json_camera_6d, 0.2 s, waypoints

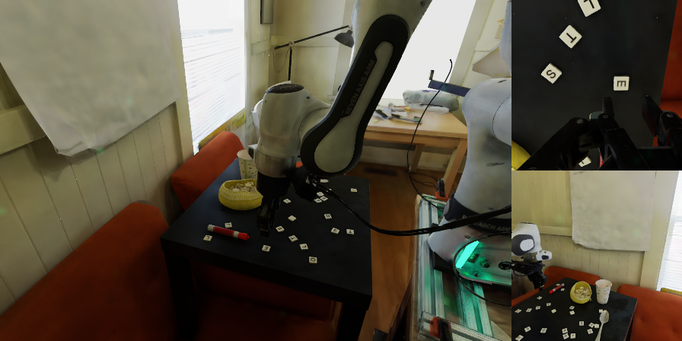R 29 143 692, -7 87 49, -33 44 -84, 34. Camera 520, 1 -88 -47
{"arm": {"position": [0.029, 0.143, 0.692], "rotation": [0.942, 0.221, -0.254, -0.328, 0.439, -0.836], "gripper": 0.034}}

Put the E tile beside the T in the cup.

{"arm": {"position": [0.030, 0.170, 0.705], "rotation": [0.944, 0.154, -0.292, -0.330, 0.440, -0.835], "gripper": 0.034}}
